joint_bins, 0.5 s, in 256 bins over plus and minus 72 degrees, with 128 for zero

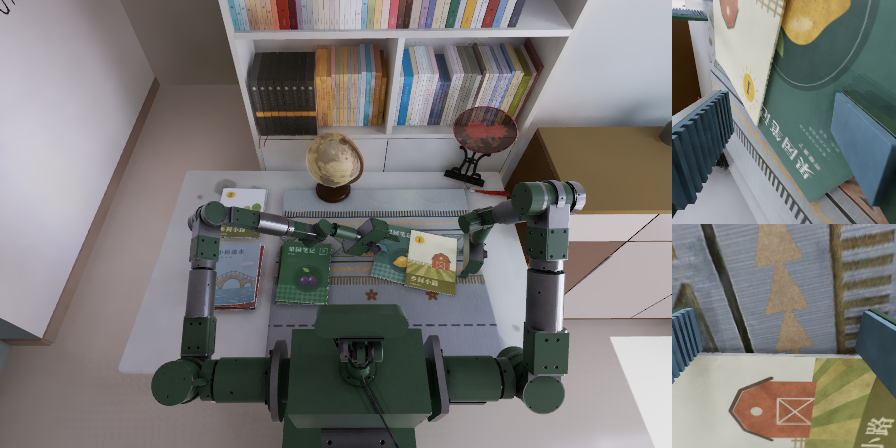R joints 40 90 -80 -102 -16 -29 -58, 434 -391 26, 0 0 -100, -98 20 0, 86. L joints -17 89 40 -89 -17 -3 -3, 497 -141 55, 16 -77 -61, -12 60 -79, 55. Camera -191 36 1191, 56 1 -83, 0 -100 -1

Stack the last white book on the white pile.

126 128 128 129 128 130 128 253 129 128 128 129 129 127 128 254
